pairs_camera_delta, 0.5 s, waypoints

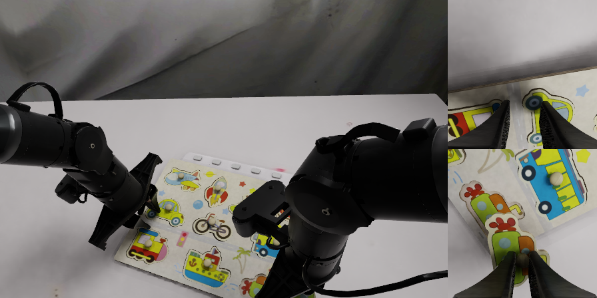R 104 174 417, 5 66 75, 76 -51 40, 11. L -135 117 538, 24 56 79, 45 -79 42, 25. Camera 477, -3 -74 -67

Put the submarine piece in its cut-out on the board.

R: position x=-29 y=-6 z=+23 rotation rx=+1.0 ry=-9.9 rz=-14.4 grip=-11 | L: position x=+0 y=+0 z=+0 rotation rx=+0.1 ry=+0.0 rz=-0.4 grip=+1
